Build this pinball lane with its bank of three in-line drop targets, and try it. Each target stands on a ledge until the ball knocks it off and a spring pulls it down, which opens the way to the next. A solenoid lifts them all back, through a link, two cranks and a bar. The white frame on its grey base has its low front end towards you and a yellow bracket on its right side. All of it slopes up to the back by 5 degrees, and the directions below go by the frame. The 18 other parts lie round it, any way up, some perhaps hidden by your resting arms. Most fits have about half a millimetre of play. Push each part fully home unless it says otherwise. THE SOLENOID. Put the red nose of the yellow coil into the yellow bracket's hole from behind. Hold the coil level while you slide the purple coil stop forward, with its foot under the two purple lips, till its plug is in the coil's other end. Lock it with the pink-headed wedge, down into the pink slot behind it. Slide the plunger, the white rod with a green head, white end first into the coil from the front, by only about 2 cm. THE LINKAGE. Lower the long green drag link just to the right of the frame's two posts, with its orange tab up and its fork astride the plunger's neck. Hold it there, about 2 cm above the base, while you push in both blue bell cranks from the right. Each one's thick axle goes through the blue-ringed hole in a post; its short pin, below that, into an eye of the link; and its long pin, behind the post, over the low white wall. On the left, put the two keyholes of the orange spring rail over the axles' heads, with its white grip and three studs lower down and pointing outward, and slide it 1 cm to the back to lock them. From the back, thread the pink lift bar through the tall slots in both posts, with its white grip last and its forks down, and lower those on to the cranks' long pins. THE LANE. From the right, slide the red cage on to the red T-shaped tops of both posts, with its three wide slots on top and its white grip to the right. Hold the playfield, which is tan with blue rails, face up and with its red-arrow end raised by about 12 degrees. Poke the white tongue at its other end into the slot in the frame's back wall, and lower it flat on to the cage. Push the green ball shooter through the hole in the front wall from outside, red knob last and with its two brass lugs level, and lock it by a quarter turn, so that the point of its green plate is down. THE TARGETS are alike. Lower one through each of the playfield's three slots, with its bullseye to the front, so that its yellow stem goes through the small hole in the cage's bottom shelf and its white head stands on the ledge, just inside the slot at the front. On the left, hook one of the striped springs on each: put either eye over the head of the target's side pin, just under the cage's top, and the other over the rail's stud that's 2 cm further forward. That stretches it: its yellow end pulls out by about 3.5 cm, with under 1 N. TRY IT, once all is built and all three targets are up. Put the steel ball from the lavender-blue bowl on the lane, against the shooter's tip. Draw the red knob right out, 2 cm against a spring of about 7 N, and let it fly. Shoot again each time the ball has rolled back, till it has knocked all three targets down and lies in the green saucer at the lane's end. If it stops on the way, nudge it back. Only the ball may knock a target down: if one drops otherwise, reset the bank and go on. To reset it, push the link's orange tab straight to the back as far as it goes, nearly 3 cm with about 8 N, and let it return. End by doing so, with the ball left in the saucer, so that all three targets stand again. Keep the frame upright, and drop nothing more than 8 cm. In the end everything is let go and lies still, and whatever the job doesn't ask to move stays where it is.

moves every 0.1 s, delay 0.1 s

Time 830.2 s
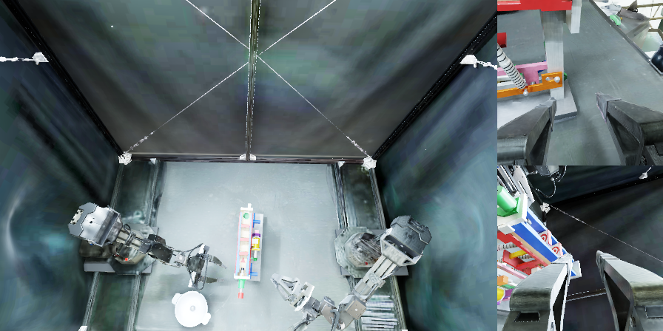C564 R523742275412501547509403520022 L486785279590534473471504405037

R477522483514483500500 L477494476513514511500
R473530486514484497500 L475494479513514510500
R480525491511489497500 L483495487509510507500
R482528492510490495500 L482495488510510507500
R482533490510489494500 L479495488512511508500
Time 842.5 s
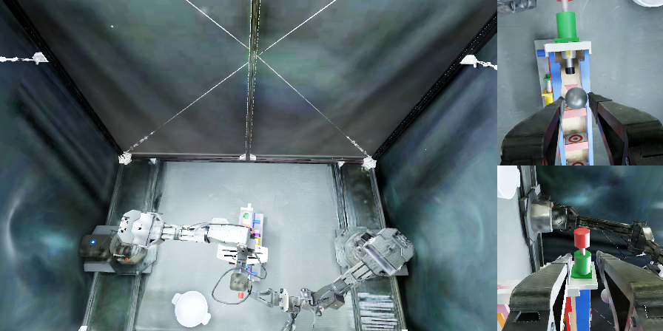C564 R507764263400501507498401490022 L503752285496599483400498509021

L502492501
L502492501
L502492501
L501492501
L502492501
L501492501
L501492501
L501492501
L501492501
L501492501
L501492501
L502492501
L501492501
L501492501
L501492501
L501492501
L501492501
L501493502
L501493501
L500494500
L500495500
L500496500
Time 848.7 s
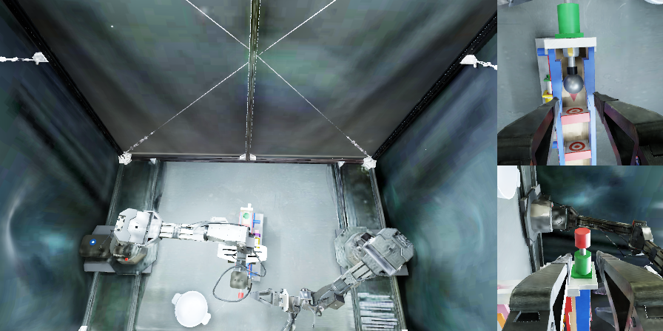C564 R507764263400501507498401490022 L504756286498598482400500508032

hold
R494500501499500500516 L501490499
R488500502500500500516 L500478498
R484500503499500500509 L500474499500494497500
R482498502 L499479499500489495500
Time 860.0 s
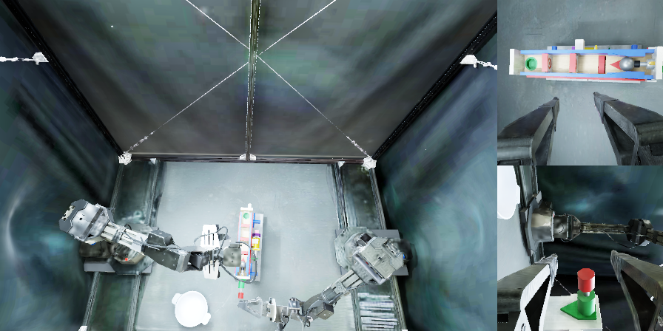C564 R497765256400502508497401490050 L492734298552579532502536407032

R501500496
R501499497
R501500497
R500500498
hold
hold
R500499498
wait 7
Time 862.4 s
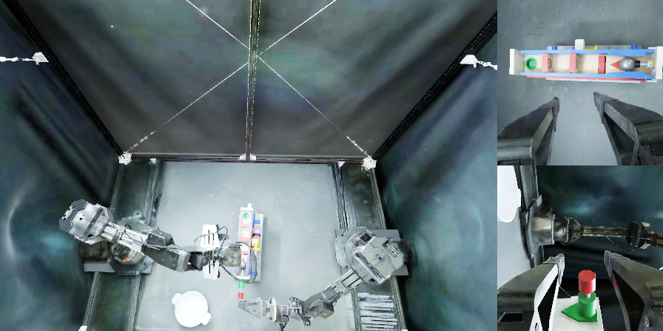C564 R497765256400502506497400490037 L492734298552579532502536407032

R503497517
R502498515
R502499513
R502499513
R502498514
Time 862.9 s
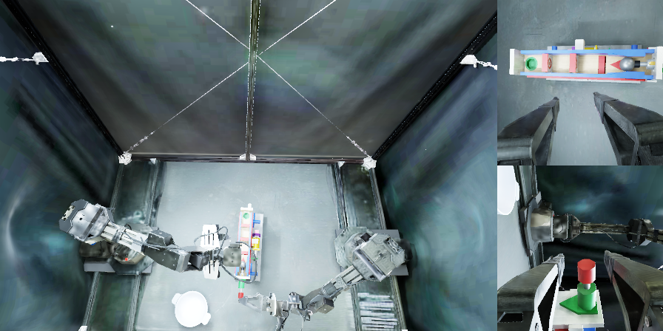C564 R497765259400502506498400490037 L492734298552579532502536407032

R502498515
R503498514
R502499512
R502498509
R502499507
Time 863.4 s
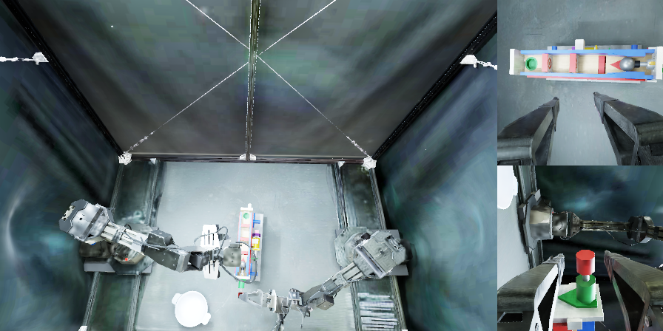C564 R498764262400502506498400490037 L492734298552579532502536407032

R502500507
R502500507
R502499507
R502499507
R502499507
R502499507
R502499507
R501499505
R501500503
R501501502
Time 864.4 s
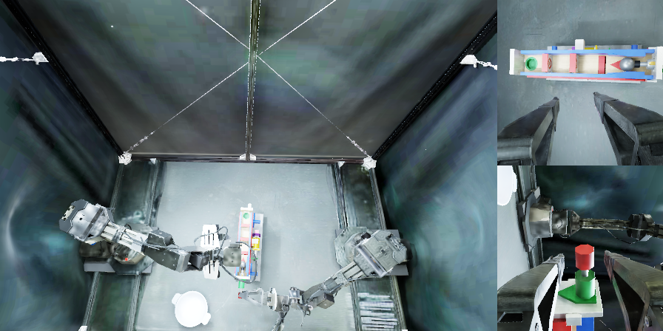C564 R498764263400502506497400490037 L492734298552579532502536407032

hold
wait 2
R500500501500500500463
R500500501500500500463
R500499500500500500478
R500501501501500500485
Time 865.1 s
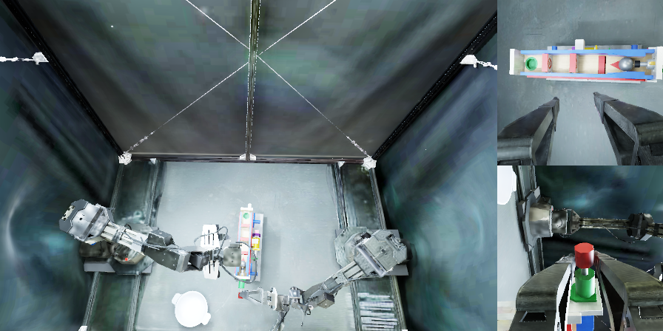C564 R498764263400502506498400491016 L492734298552579532502536407032

R500501501501500500485
R499500501500500500485
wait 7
R499501494
R499501488
R499501489
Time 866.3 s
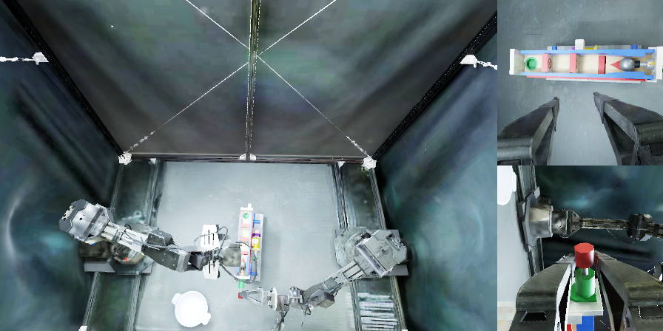C564 R498764264400502507497400491016 L492734298552579532502536407032

R499502486
R498502482
R498503479
R499503480
R500503478501497500490
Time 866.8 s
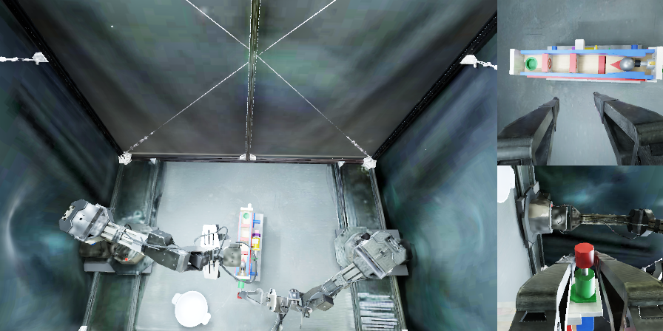C564 R498764263400502510498400491016 L492734298552579532502536407032

R500503477501497500490
R500503475501496500490
R500503474501496500490
R500503475501496500490
R500503477501496499490
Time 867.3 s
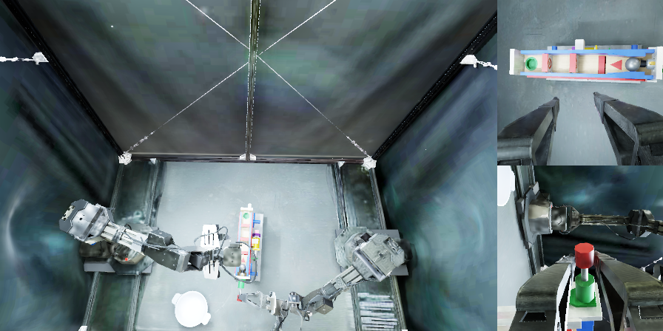C564 R497764261401501511498400491016 L492734298552579532502536407032

R500503479501496499490
R500502479501495500490
R500502480501495500490
R500503480501495500490
R500503480501495500490
R500503480501495500490
R500502480501495500490
R500502480501495500490
R500502480501495500490
R501503480501496500490
R500502480500496500490
R501503480501495500490
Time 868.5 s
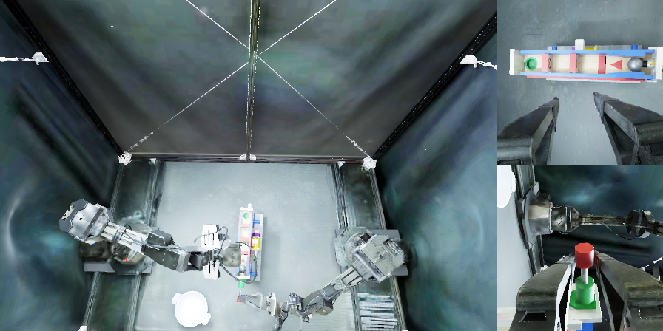C564 R497764261401501511498400491016 L492734298552579532502536407032

R500503481501495499490
R500503480501495499490
R501503481501495499490
R501503481501495499490
R501503481501495499535
R500502481501495500535
R501502482501496500527
R500501491500499500508
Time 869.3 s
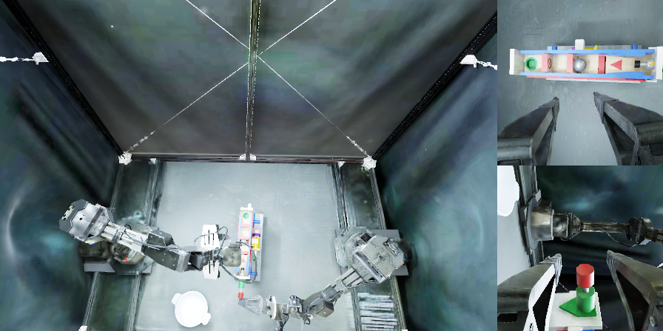C564 R497765257400502507497401490046 L492734298552579532502536407032

R499500497
R499501498
R499500498
R499500498
R499501498
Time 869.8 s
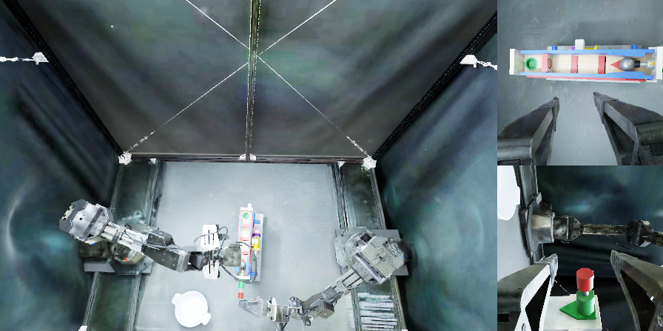C564 R498765256400502507497400490050 L492734298552579532502536407032

R499500498
R499501498
R499501498
R499501498
R499501498
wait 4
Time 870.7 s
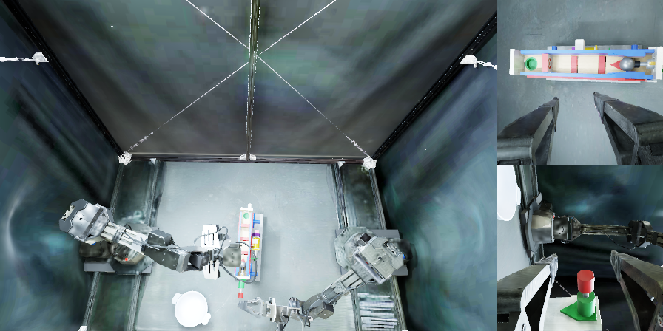C564 R497765255400502507497401490050 L492734298552579532502536407032

hold
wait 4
R501500506500500500487
R501498512500500500487
R501499512500500500492
R502499515
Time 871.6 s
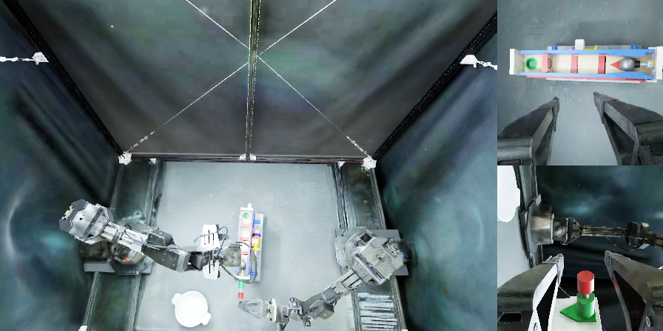C564 R497765256400502506498401489038 L492734298552579532502536407032

R502498517
R502497516
R502497513
R502498512
R503499512
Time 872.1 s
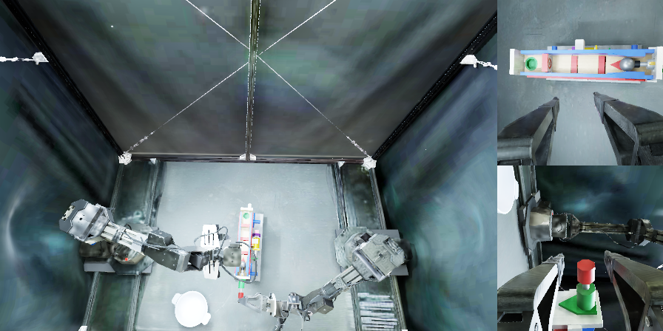C564 R497765259400502506498401489038 L492734298552579532502536407032

R502498514
R502498514
R502498514
R502498511
R502499508
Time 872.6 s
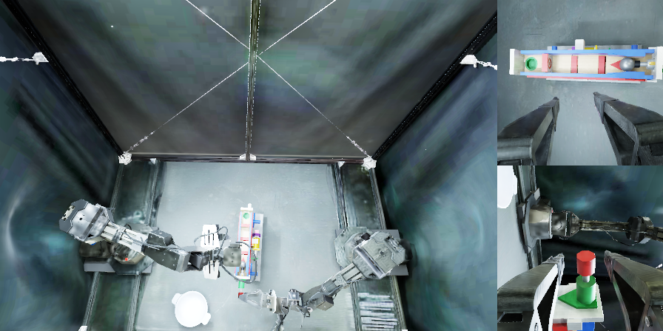C564 R497764262400502506498401489038 L492734298552579532502536407032

R502498506
R502499506
R502499506
R502499506
R502499505
R501500504
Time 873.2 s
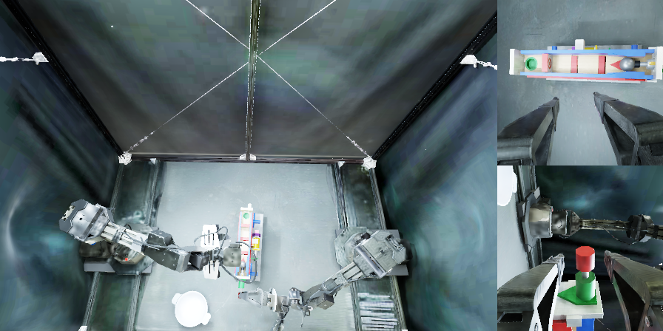C564 R498764263400502506498401490038 L492734298552579532502536407032

hold
hold
R500500501500500500463
R500500501500500500463
R500500501500500500477
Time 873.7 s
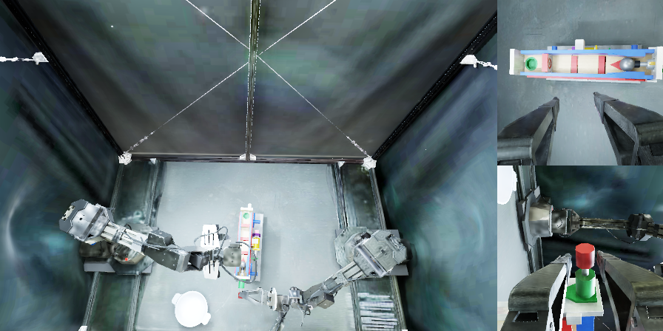C564 R498764263400502506498401490020 L492734298552579532502536407032

R500501500500500500485
R500501500500500500485
R500501501500500500485
hold
hold
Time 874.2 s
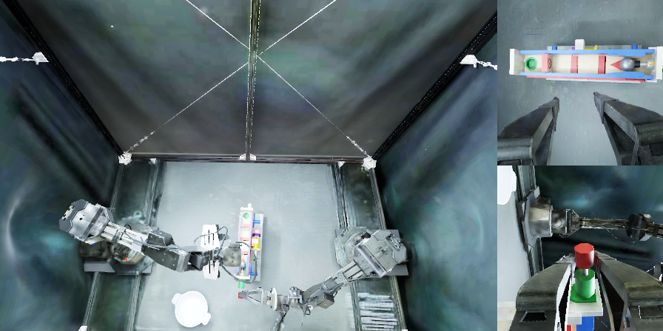C564 R498764263400502506498401490016 L492734298552579532502536407032

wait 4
R500501495
R499501489
R499502485
R498502483
R499502482
R500503481
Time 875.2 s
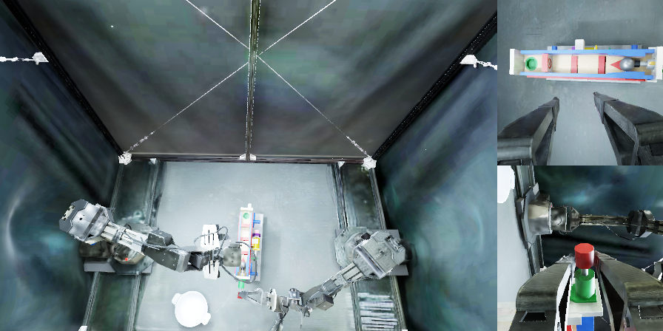C564 R498764264400501509498400491016 L492734298552579532502536407032

R500503479501497499490
R500503477501496499490
R499503474501496499490
R499503473501496500490
R500503475501496500490
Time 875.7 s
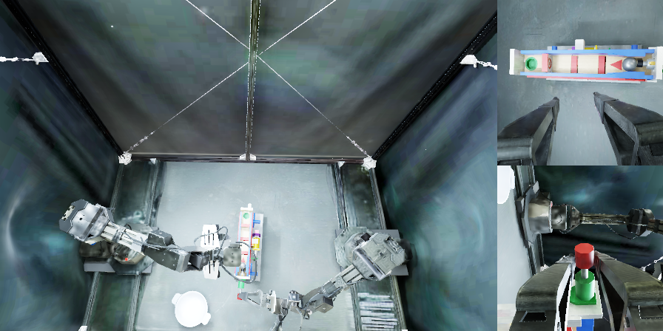C564 R497764262401501511498400491016 L492734298552579532502536407032

R500503479501496500490
R500503480501496499490
R500503480501496499490
R500503480501495499490
R500503480501495499490
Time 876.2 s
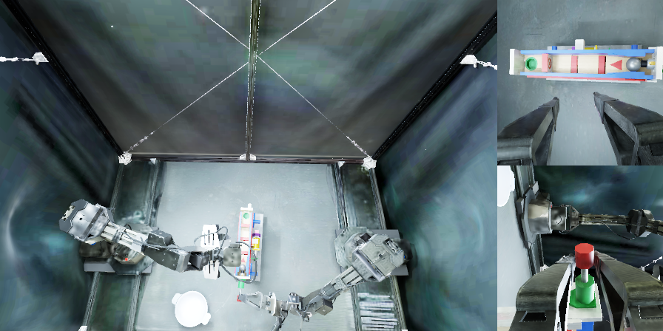C564 R497764261401501511498400491016 L492734298552579532502536407032

R501502481501495499490
R501502481501495499490
R500502480501495499490
R500502480501495499490
R500503480501495499490
R500503480501495499490
R500503480501495499490
R500503480501495499490
R500503480501495499490
R500503480501495499490
R500503480501495499490
R500503480501495499490
R500503480501495499490
R500503480501495499490
R500503480501495499490
R500503480501495499490
R500503480501495499490
R500502480501495499490
R500503480501495499490
R500503480501495499490
R500503480501495499490
R500502480501495499490
R500503480501495499490
R500503480501495499490
R500503480501495499490
R500503480501495499490
R500503480501495499535
R500503480501495499535
R501502482501496500528
R500499492500499501508
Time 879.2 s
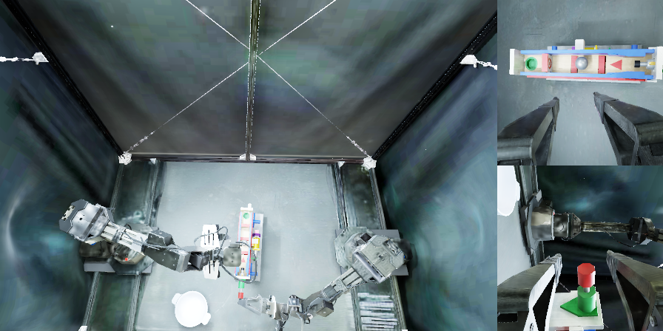C564 R497765257400502507497400490046 L492734298552579532502536407032

hold
R498499502
R499500502
R499500503
R499499502
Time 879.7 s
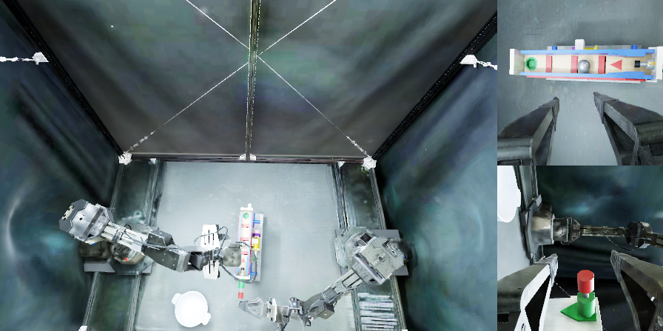C564 R498765255400502506498401490050 L492734298552579532502536407032

R499500503
R499500503
R499500503
R499500503
R499500503
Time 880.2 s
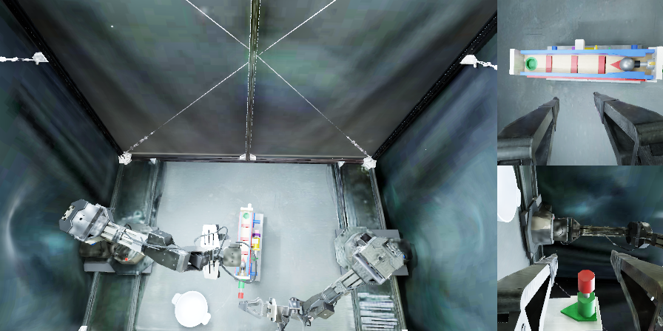C564 R498765255400502506498401490050 L492734298552579532502536407032

R499499502
hold
R499500502
hold
hold
R500500502
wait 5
R500499506500500500486
R500499511500500500486
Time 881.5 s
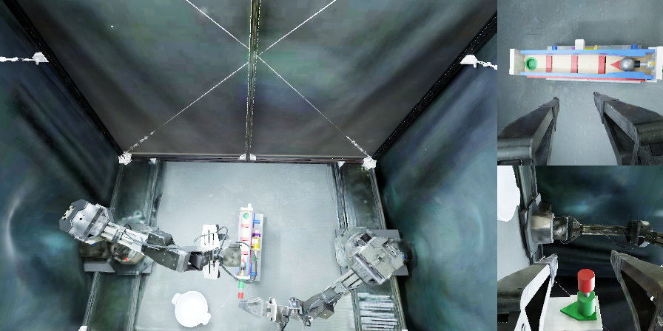C564 R497765255400502507498400490047 L492734298552579532502536407032

R501500511500500500492
R502499513
R503498513
R503497513
R503498511
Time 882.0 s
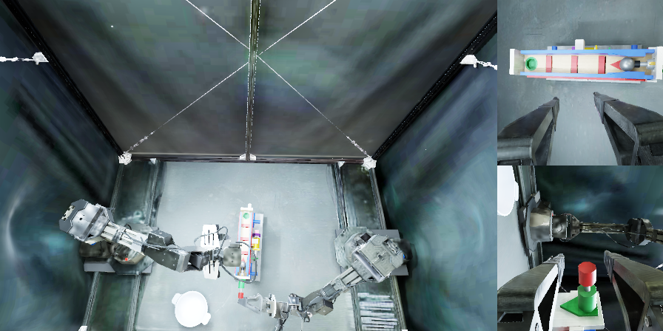C564 R497765259400501507498401490037 L492734298552579532502536407032

R502498510
R503498510
R503498511
R503499511
R503499509
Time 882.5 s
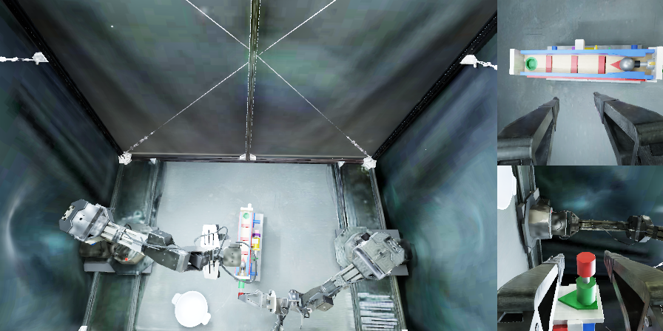C564 R497764262400501507498401490037 L492734298552579532502536407032

R502499507
R502500505
R503500504
R503500504
R503500504
R502499504
R502499504
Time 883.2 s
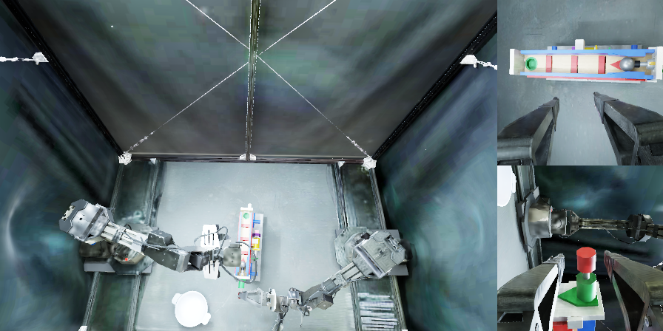C564 R497764263400501506498401490037 L492734298552579532502536407032

R502500503
R501500503
R501500503
R501500503
R502500502
R502500502
R501500502
R501501502
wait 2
R501500502
hold
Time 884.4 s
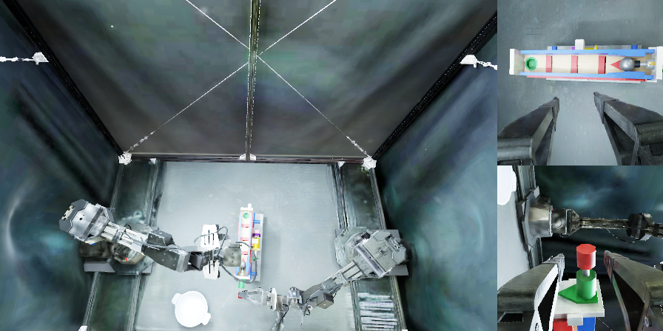C564 R498764264400501507498400490037 L492734298552579532502536407032

hold
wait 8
R500500500500500500464
R500500500500500500464
R500500500500500500478
R500501500500500499485
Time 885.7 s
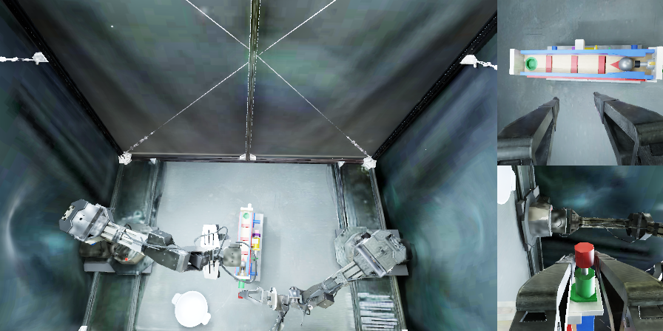C564 R498764264400501507498400490016 L492734298552579532502536407032

R500501500500500499485
R500501500501500500485
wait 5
R499502494
R499502488
R498501484
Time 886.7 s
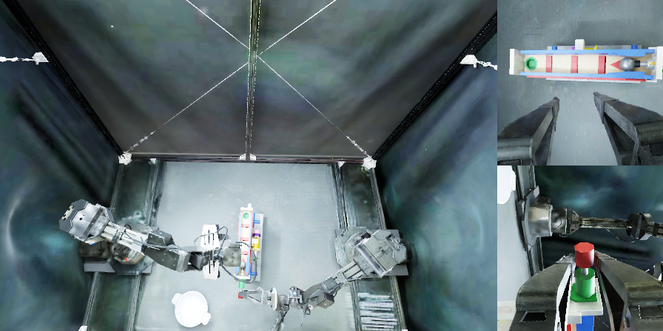C564 R498764264400501507498401490016 L492734298552579532502536407032

R498502482
R498502480
R499503477500497499490
R499503476500496499490
R499503477500496499490
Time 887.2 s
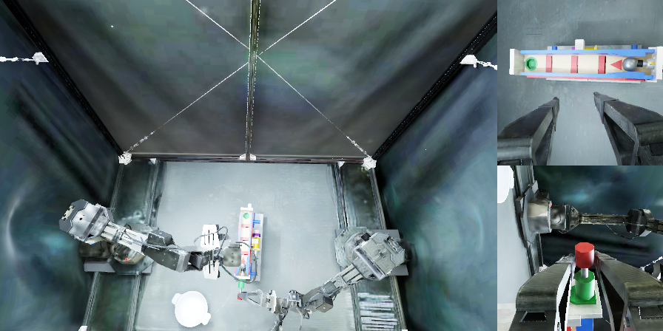C564 R497764263401501511498400491016 L492734298552579532502536407032

R499503477500496499490
R500503476500496499490
R500503478500496499490
R500503480500496499490
R500502482500496500490
